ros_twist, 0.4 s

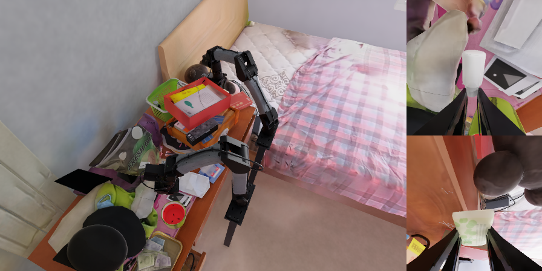R 363 -393 33, -26 10 -96, -15 -99 -6, 39. L 320 356 71, 23 7 -97, -85 -46 -24, 17. Camera -33 707 1128, 25 -54 -80, -91 -42 0

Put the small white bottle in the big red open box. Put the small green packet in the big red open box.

right_twist: {linear: {x: 0.000, y: 0.003, z: -0.002}, angular: {x: 0.01, y: 0.00, z: 0.01}}
right_gripper: {position: 0.032}
left_twist: {linear: {x: -0.003, y: -0.003, z: -0.001}, angular: {x: -0.01, y: 0.00, z: -0.01}}
left_gripper: {position: 0.000}
